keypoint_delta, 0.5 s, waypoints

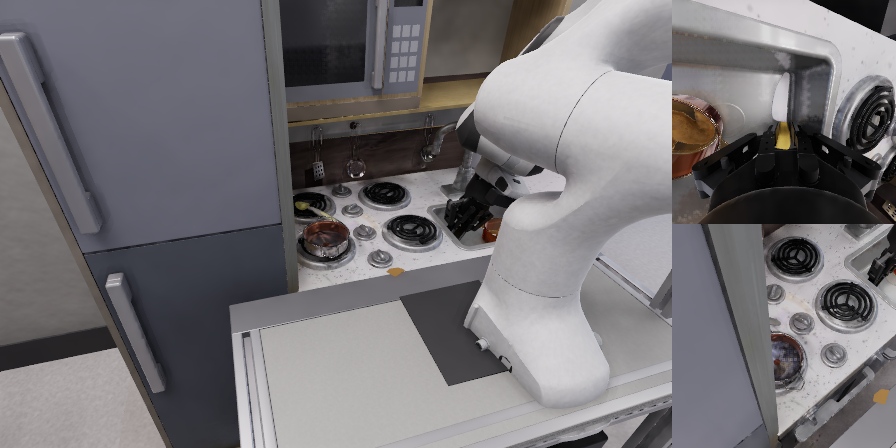R 283 556 765, -40 91 -6, -87 -40 -28, 22. Camera 588, 0 57 82, 100 0 0

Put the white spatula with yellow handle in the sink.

R498503501503502503495498502
